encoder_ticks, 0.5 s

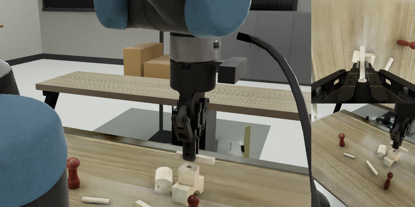R joints -214 -100 141 -132 -90 56, 342 -69 93, 0 0 -100, -100 1 0, 9. Camera -213 -244 343, 88 38 -28, 40 -92 0
-388,914,3656,547,1025,2690,9

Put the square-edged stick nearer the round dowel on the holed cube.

-388,928,3664,529,1027,2690,26
